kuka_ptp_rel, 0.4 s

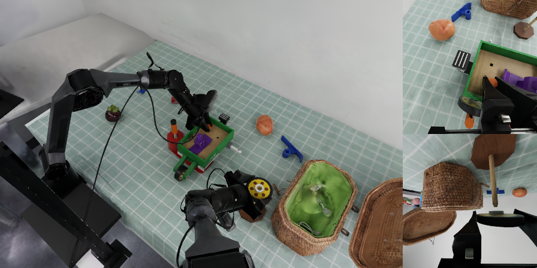R joints 48 80 -28 -83 57 -49, 298 -250 141, 80 -36 -48, 41 91 0, 76. L joints -22 120 -93 -37 49 72, 427 23 99, 17 -55 -82, -96 -28 -1, 16. Camera -67 -331 826, 49 38 -79, 61 -79 -1

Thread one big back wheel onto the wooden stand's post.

R: PTP_REL {A1 -0.25, A2 0.49, A3 0.45, A4 -0.76, A5 -0.26, A6 1.10}
R: GRIP(64.9)
L: GRIP(7.0)
